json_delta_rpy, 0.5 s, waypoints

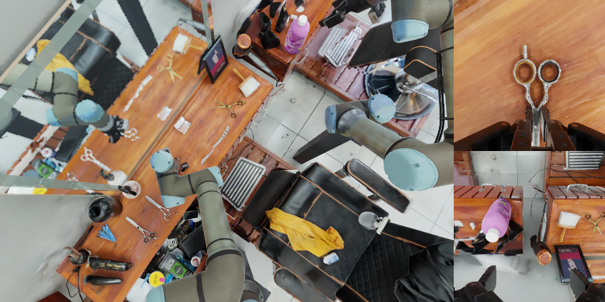R 374 -525 430, 48 2 -88, 0 100 2, 87. L 553 208 21, -1 1 -100, -52 -86 -1, 13. Camera 295 181 1221, 11 -15 -98, -82 -57 0

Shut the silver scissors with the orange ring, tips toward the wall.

{"left": {"position": {"x": 0.3, "y": -0.3, "z": 14.4}, "rotation": {"roll": -0.1, "pitch": -0.2, "yaw": 0.0}, "grip": 0.00}}
